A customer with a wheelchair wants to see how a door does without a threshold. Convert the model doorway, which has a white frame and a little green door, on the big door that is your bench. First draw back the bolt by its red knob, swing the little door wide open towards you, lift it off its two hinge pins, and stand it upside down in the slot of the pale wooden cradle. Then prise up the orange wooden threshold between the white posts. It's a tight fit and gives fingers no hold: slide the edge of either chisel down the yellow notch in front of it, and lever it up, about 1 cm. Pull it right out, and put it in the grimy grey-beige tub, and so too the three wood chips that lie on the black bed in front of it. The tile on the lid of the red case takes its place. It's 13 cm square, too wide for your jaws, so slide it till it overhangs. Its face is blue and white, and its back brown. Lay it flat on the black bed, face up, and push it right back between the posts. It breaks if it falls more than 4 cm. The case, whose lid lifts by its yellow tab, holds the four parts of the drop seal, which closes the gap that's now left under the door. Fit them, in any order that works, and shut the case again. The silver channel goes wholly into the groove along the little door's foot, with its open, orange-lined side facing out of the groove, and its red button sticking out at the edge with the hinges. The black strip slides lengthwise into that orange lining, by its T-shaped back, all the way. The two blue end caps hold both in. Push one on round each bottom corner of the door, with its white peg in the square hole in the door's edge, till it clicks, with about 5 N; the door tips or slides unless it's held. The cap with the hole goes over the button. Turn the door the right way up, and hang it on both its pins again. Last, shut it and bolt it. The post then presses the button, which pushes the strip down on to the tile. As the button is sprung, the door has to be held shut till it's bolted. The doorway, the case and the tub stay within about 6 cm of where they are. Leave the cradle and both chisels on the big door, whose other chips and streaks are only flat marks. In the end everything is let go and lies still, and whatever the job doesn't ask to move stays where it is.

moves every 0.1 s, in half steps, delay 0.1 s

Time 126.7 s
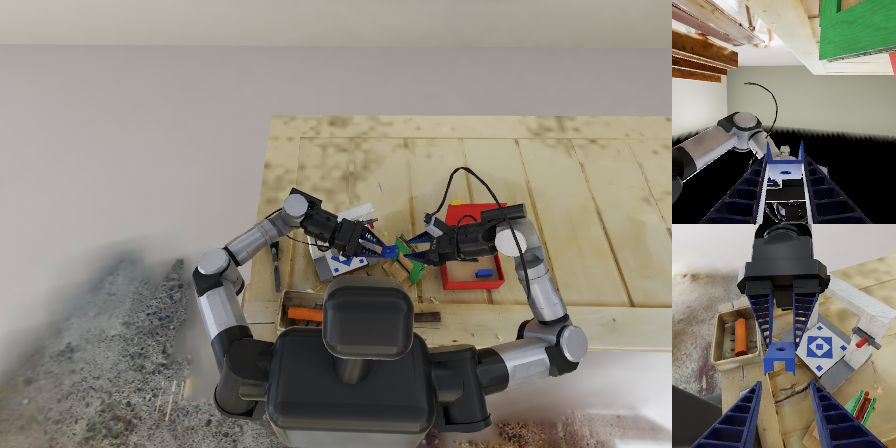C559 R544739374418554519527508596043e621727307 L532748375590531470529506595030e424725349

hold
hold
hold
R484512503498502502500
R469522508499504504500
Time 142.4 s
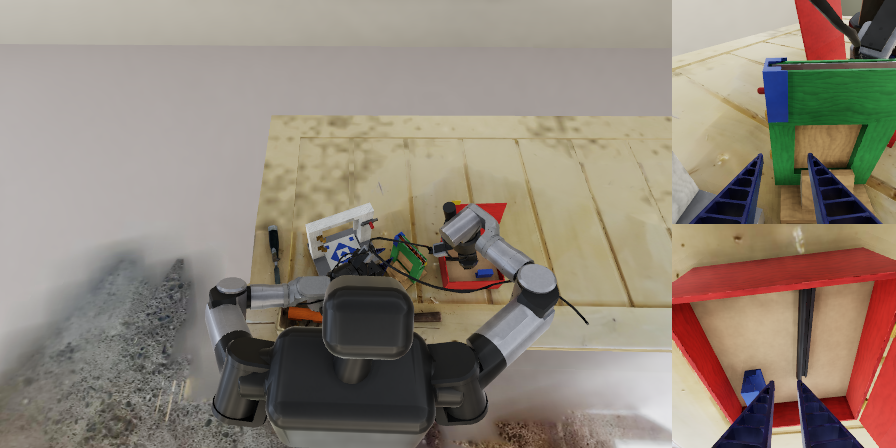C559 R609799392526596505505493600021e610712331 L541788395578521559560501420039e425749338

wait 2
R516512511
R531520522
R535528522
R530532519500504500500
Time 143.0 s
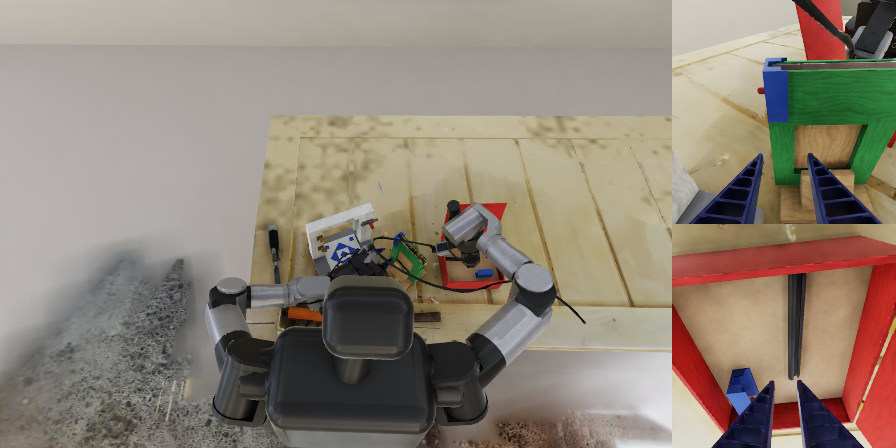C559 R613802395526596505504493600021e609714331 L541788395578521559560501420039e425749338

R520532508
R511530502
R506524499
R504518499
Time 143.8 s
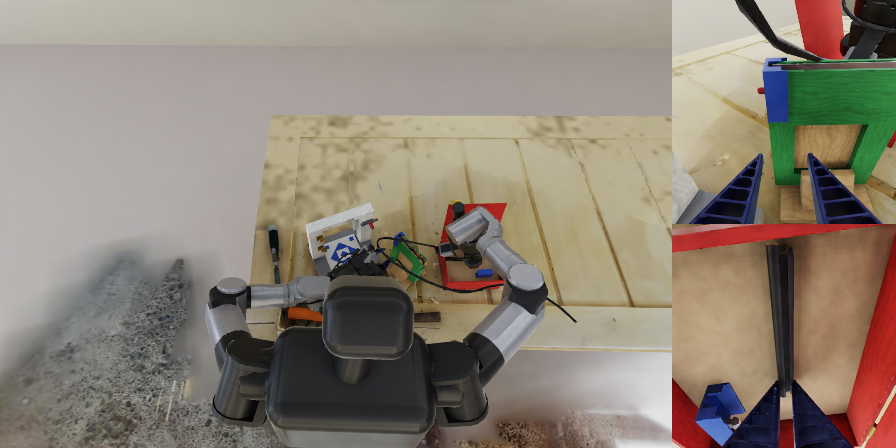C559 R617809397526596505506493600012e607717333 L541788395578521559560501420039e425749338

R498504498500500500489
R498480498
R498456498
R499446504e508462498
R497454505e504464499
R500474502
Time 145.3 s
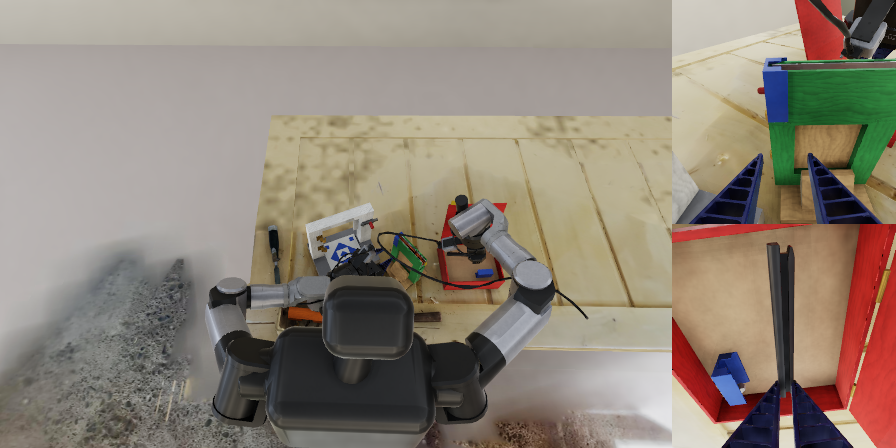C559 R617799397526596505506493600012e609710331 L541788395578521559560501420039e424750337

R474464460507486507490 L472458459509500484490
R451444438510478508490 L454436432513498475494
R428434424511474512490 L445416417518496466500
R410430428509474515490 L439416408515496464500
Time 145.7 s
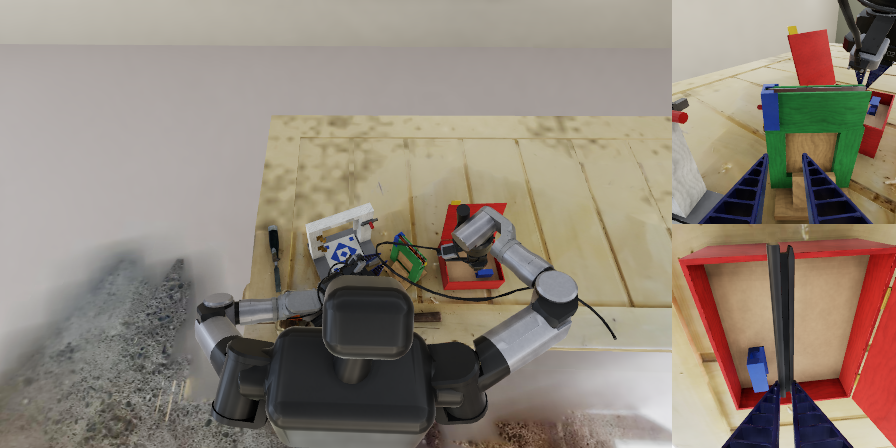C559 R608788386519597515494486599012e617702320 L532775383579500561561500421030e415756322

R405434433507474513490 L438418410516498466500
R396436445505474513490 L438416410518498466500e456514388
R393436452503478514490 L436416411518496466500e458494421
R390436458501480514490 L436416413518496466500
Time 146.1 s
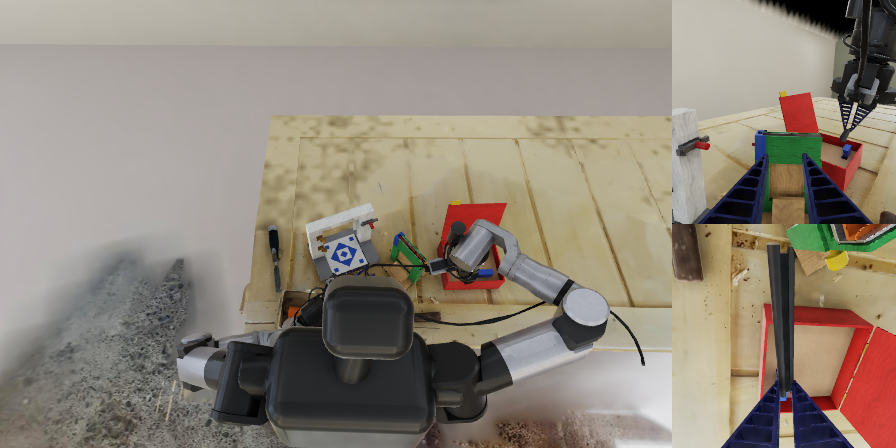C559 R588776373506598519480483596012e621693311 L519757364574472561562495422030e405760302

R389438463499480515490 L442418410518498466500
R388438467497480515490 L450430420515498471500
R386438469495480515490 L456440431513500475500
R385436474491482518490e475508550 L468456451509500482500
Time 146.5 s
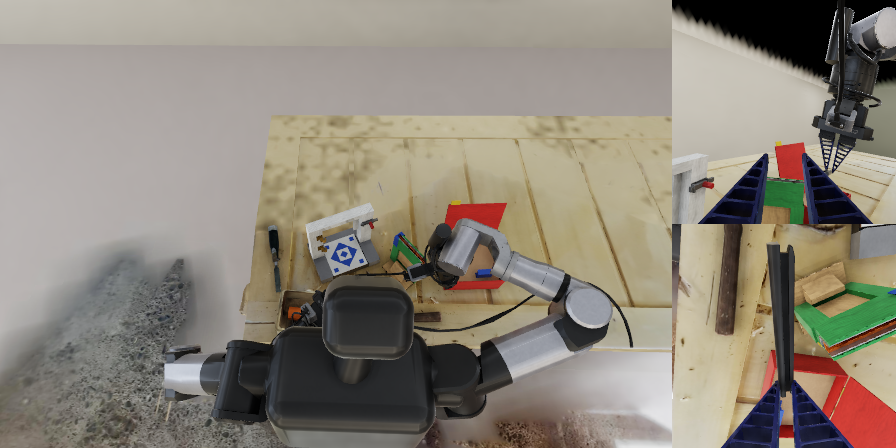C559 R564763365493599515470483594012e618691315 L508741348565449557562492422030e399756295

R385436476490482520490e468512557 L477470466506500489500
R387436475488484523490 L488484482503500493500
R387434475486484523490 L497496494
R389434477482482524490
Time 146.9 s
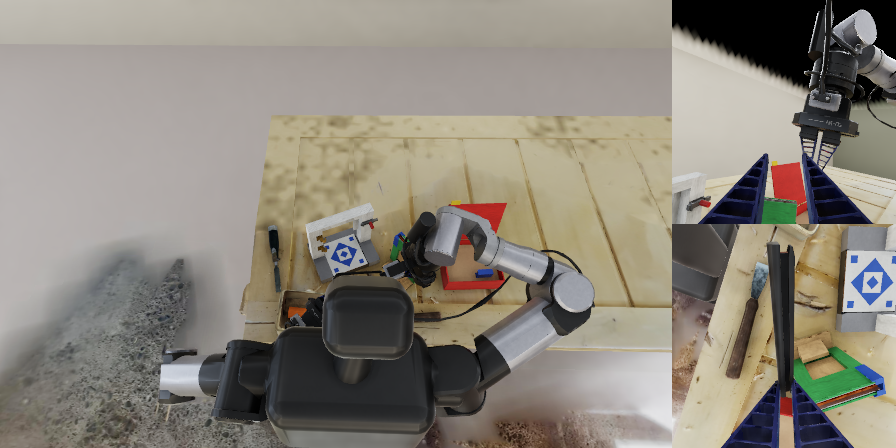C559 R541750359476597503460488591012e611692326 L505738344562445556562490422030e397755293

R389434475481484526490
R404442478480486524490
R419450481482488522490
R442466487487490515490
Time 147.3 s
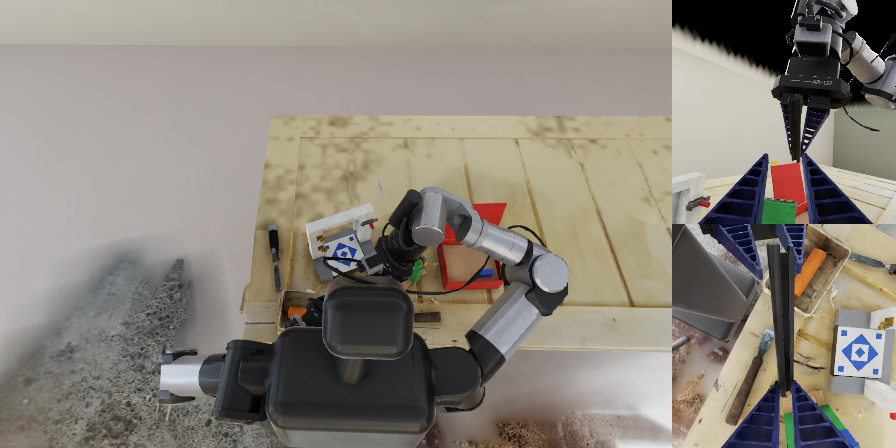C559 R522740354462592487453493588012e603692335 L505738343562445556562490422030e397755293

R458476492492494512490
R479488496495498507490
R494496499
hold
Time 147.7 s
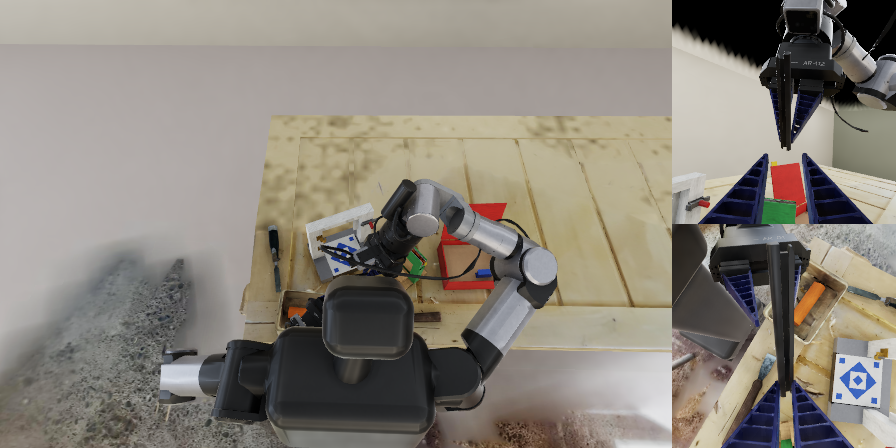C559 R515736352457588481451495587012e599692338 L505738343562445556562490422030e398755294

hold
L513486512
L525474522500498498500
L530464527
L530466529
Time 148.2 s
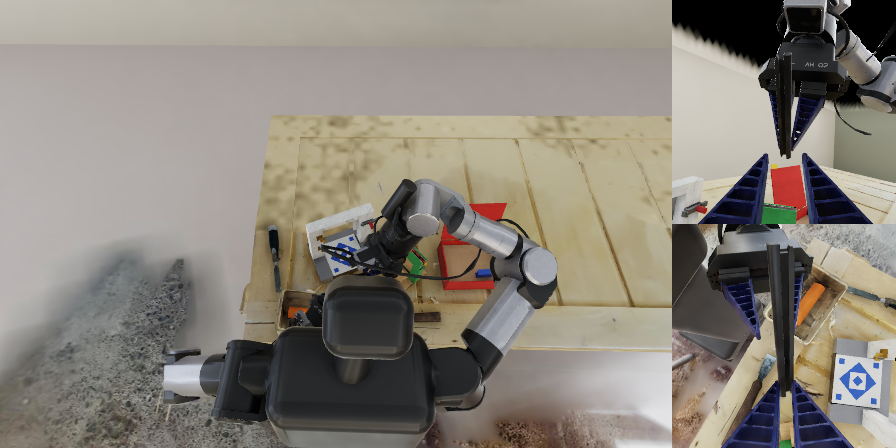C559 R515736352457588480450495587012e599693338 L509734347561445557562489422030e400758295

L525470526
L520474520
L512486510502500500469
L503494504502500500469
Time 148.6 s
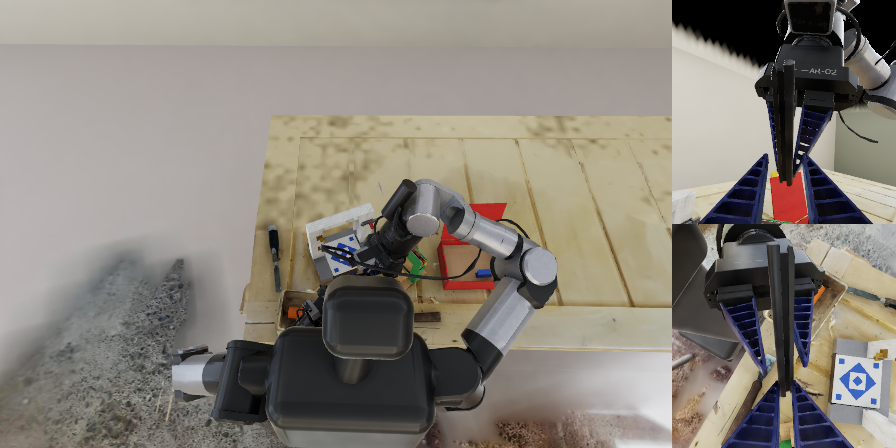C559 R515736352457588480450495587012e599693338 L513730351561444557562489422017e404761296

L500500500500500502483
L500500500500500502489
L500500500500500500489
L500500500500500500489
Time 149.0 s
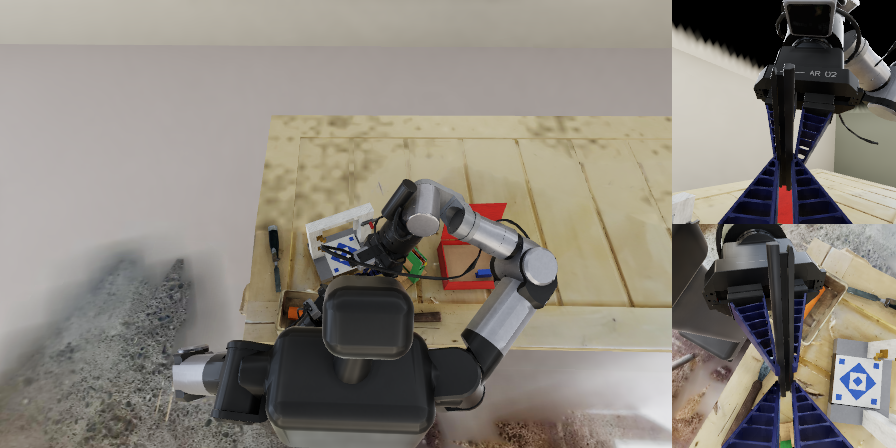C559 R515736352456588480450495587012e599693338 L513730351561444556562489422012e404761297

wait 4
R500500502502500500516
R500500502502500500516
R500498500500500500513
hold
hold
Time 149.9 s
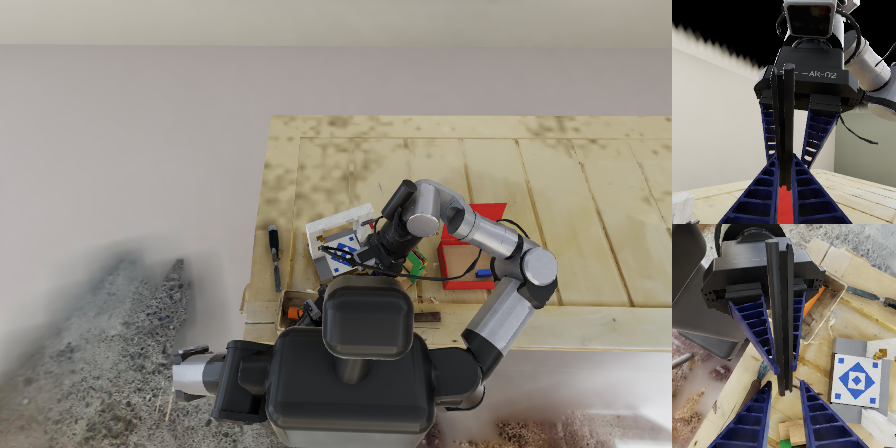C559 R515736352456588481451494587026e599692338 L513730351561444556562489422012e404761297

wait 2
R509480504
R518462509
R528472517502504498500
R535492522501506494500
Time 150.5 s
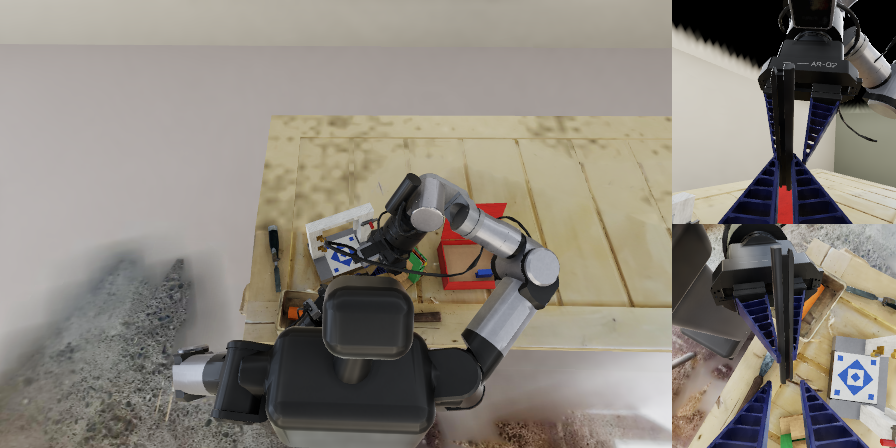C559 R519731354457588481451495587026e600691337 L513730351561444556562489422012e403760297

R559524533502514487500 L507508495493518503490
R580546543503522483500 L514516489485534507490
R595562547502526477500 L522520486478548510490
R597566548502526477500 L529524480471560510490
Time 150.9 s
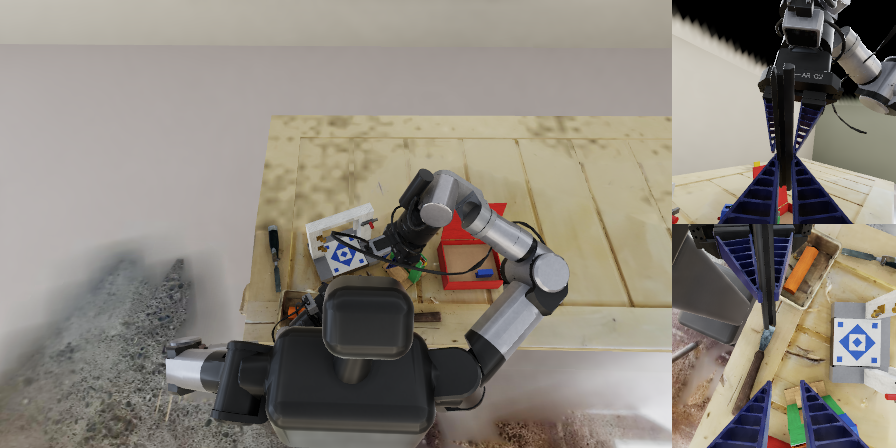C559 R534738362466593489463498593026e604691334 L516733349575453547544481412012e399752305

R599566550500526478500 L534520485467562508490
R599566550500528478500 L537522491465558509490
R599566550502528477500 L545522501460554506490
R601566549502528477500 L554524514454550507490
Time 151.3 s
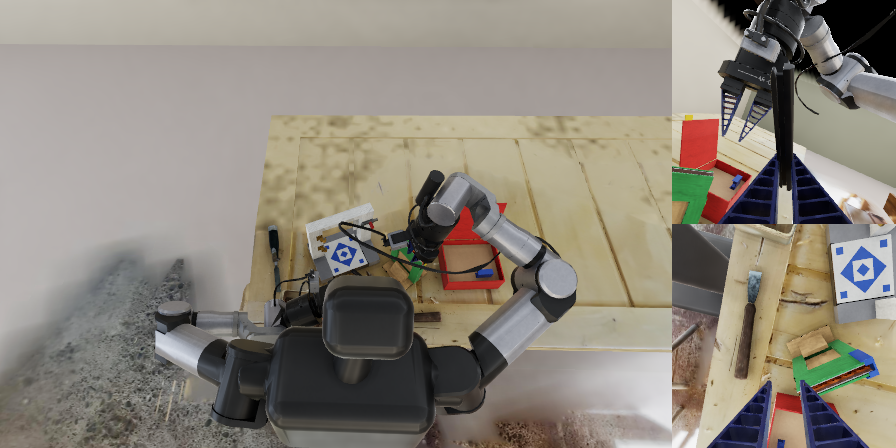C559 R554751373480598496481500598026e608694330 L523737347592466522505455411011e397737322

R599564550500528480500 L571530531448538506490
R597564548500526480500 L582536545442530507490
R583556541500522482500 L594548551441518510490e588496576
R568548534499520484500 L597558558447508512490e594504563
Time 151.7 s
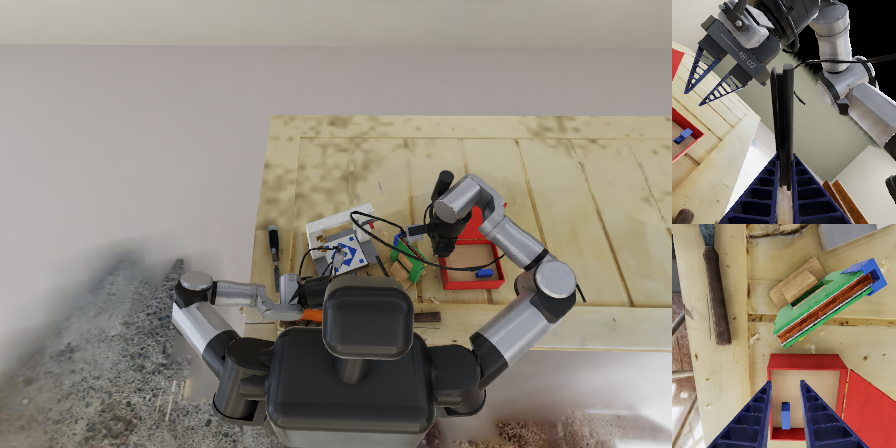C559 R574763384494600500499500600026e609697330 L539745356597478513490422439011e411734337

R550536525500514488500 L603566545451500510490
R536526515500510492500e496496503 L600572544455492509490
R518514507e498490500 L601574525454488507490
R507502503 L600576519458482506490e592580480
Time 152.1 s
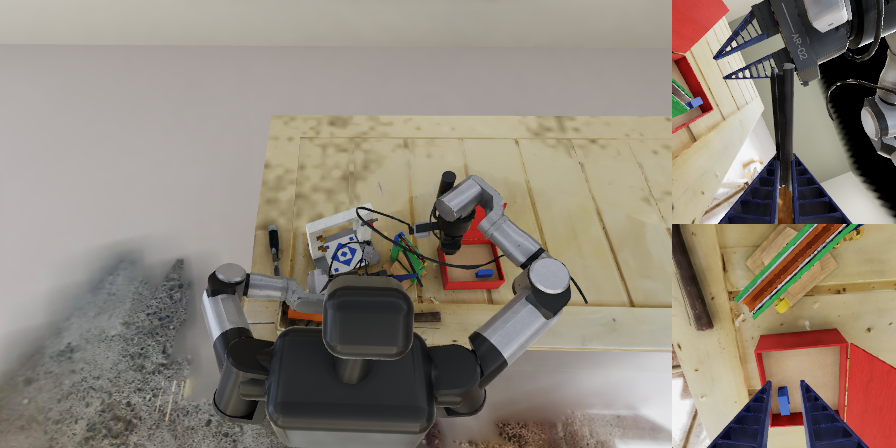C559 R581769387500600500507500600026e609698331 L558758363597489521496406466012e427741343

L592570500462480501490e592576470
L584564492465478501490
L563550488473480499490
L548540486482484500490
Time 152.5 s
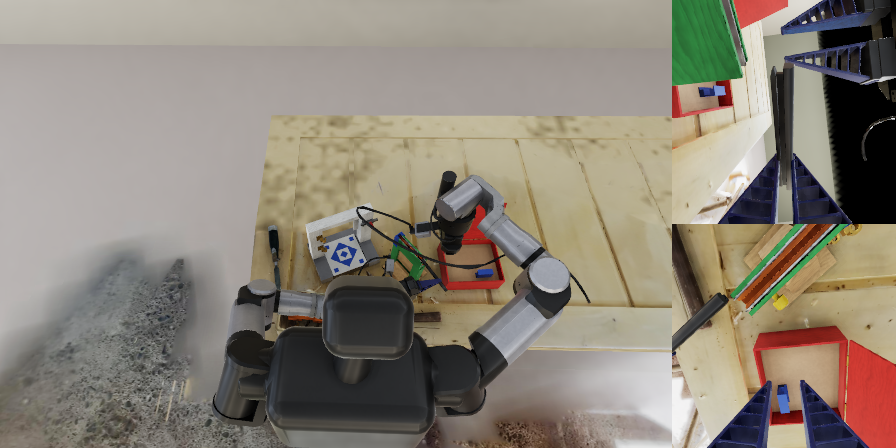C559 R581769387501600500507500600026e608697331 L578772362593498538501400494012e445755338

L522528500488490502490
L505514507494496501490
Re500488498 L496504513
Re500488498 L499502506
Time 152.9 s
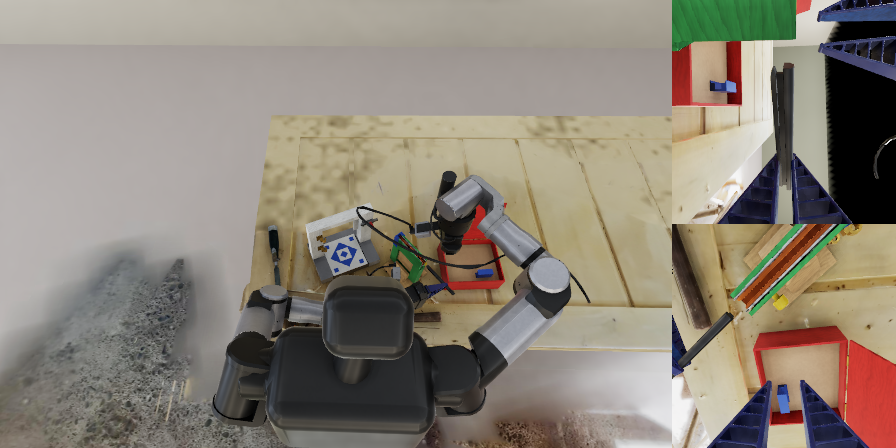C559 R581769387500600500507500600026e608697331 L581775363591501542501400499012e451758336

R504500499
hold
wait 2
L497498505498498502490
L494498509495498505490
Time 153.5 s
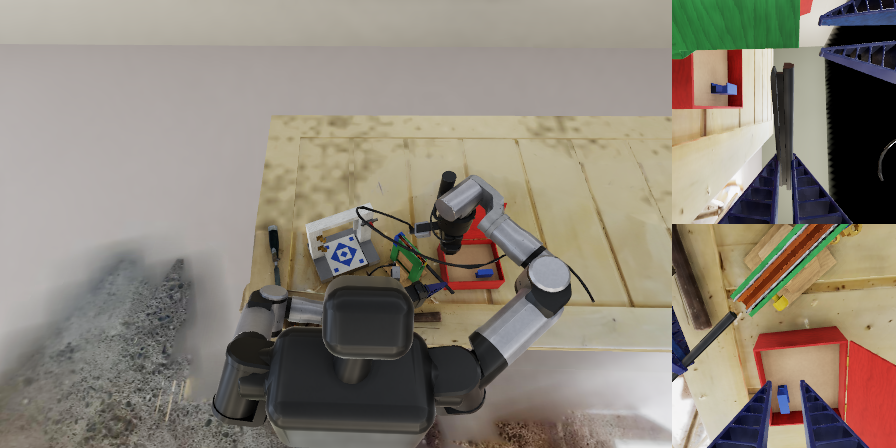C559 R581769387501600500507500600026e608696331 L580776363590502543502400500012e451758336

L494496509
L493496507
L492500510
L492498510
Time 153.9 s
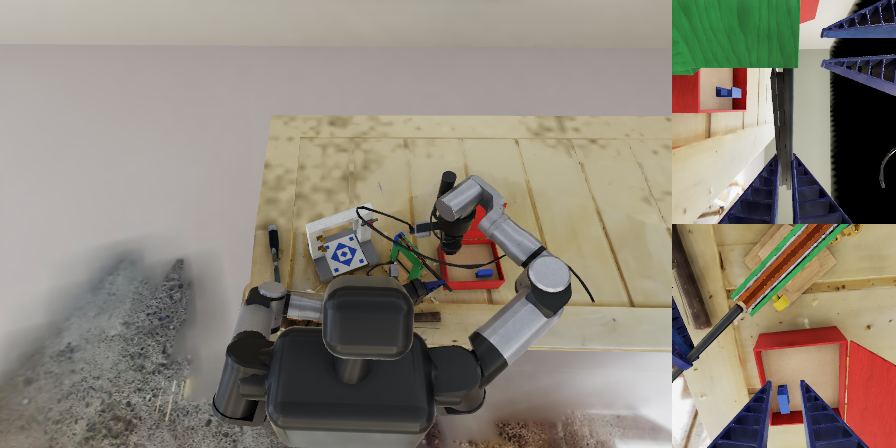C559 R581769387501600500507500600026e608696331 L579776365590504543504400502012e450756337

L492498512
L492498512
L492498512
L490500512
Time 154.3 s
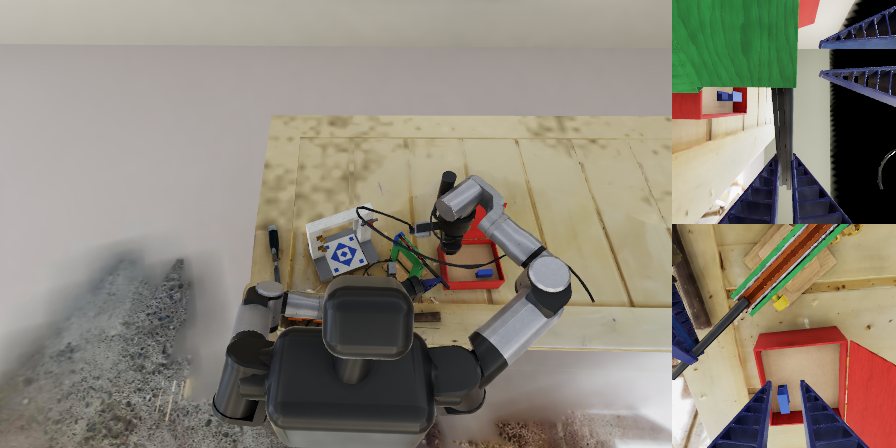C559 R581769387501600500507500600026e608696331 L577775367590504543504400502012e448756338

L493500507
L497500505
hold
hold
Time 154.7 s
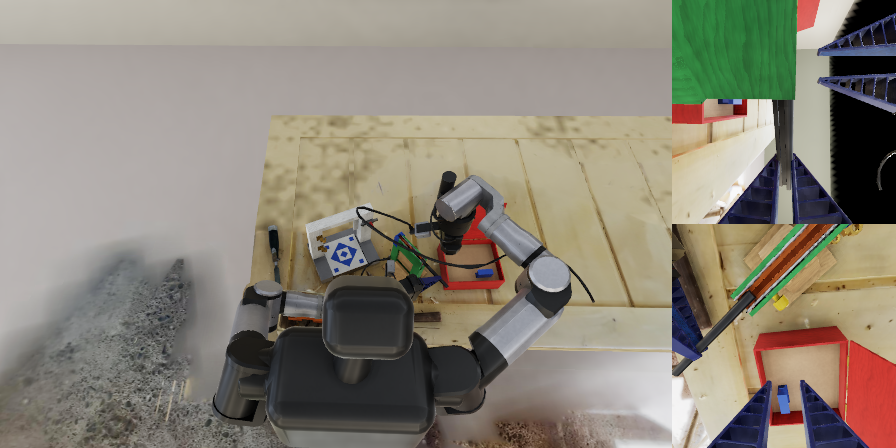C559 R581769387501600500507500600026e609696330 L577775368590504543504400501012e447755338

R524516497499498496500 L491500514
R546534495500496492500 L481500526
R575558487499494486500 L474500534
R591572484500490482500 L476500531
R600578478500492480500 L478500531
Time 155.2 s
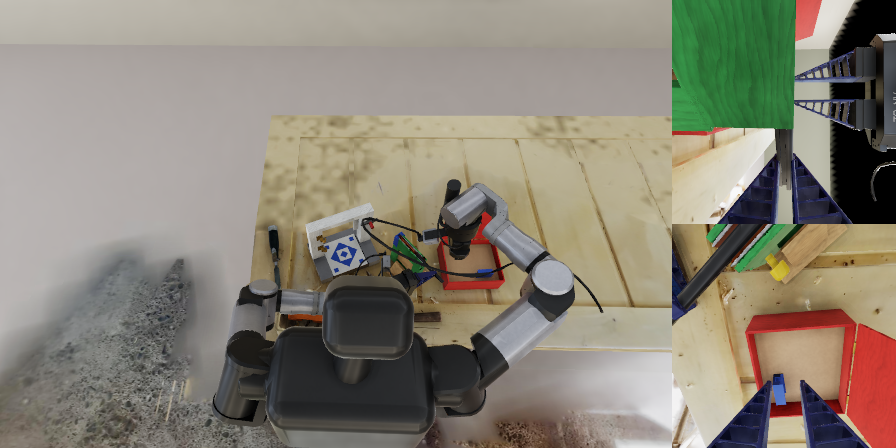C559 R595779386510599502502498600026e612698327 L573775373590504542504400502011e444755339

R596574479500492480500 L476500531498500502490
R582564482499492482500 L479500527
R570556484499494486500 L486498521e488506492
R551540490500496490500 L494500509502500500515e496510491
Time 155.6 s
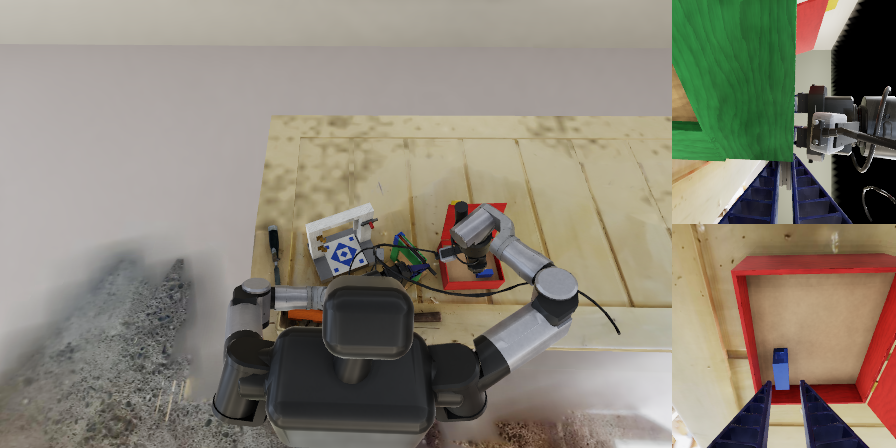C559 R613793383523597503496497600026e615702324 L569775378591505542505400502012e441754339

R537528491498498492500 L497500505500498500515
R516512499 L509500486502496498512
R504504499 L522500469504494497500
L530502455503494495500
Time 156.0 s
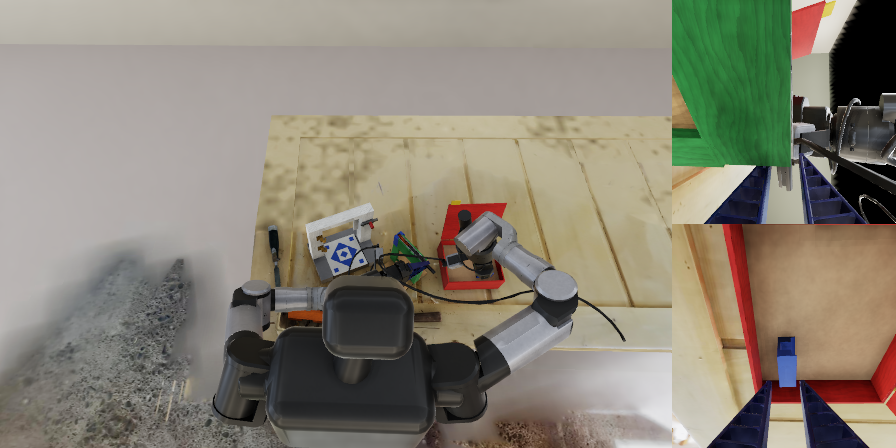C559 R618796382526596503495498600026e616703323 L570775377589503545503400501025e442756337

L530502453505494495500e529532472
L525504460503494495500
L519504472501494496500
L508502486502496500481
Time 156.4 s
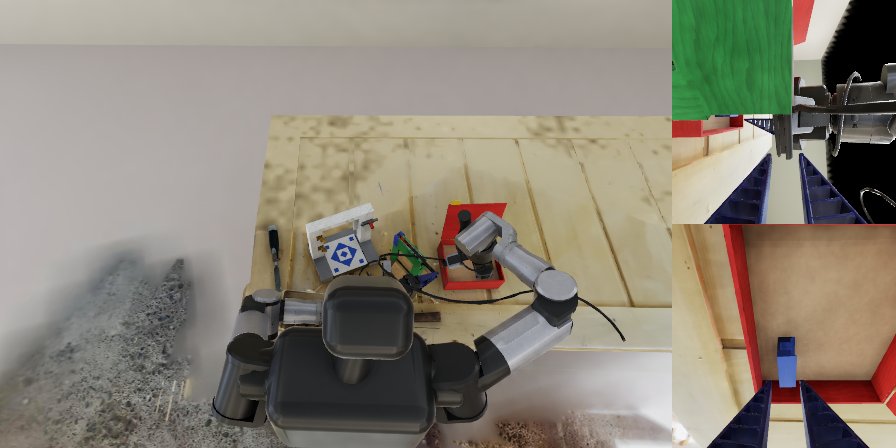C559 R618796382526596503495498600026e616703323 L575775370587499549500400498025e447760333

L503504493500500500481
L500500498500500500491
hold
hold
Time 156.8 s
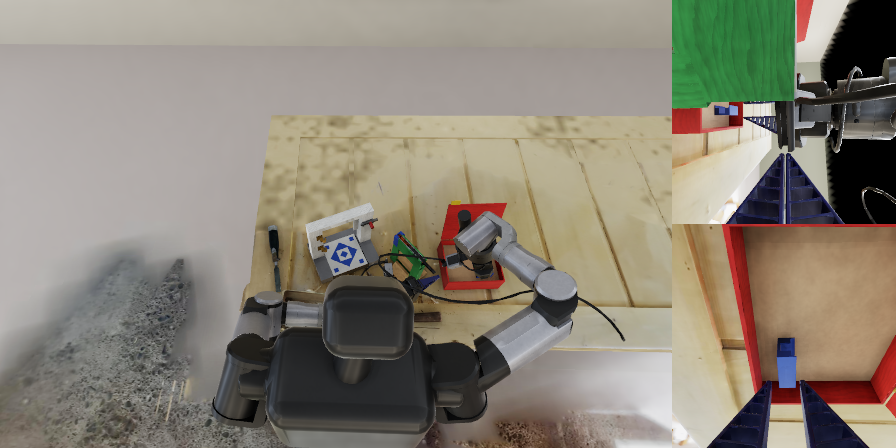C559 R617796382526596503495498600026e616703323 L575775369587499550500400498004e448761332

hold
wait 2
L494500509500498500500
L489498516500494500500
L484498523500490500500
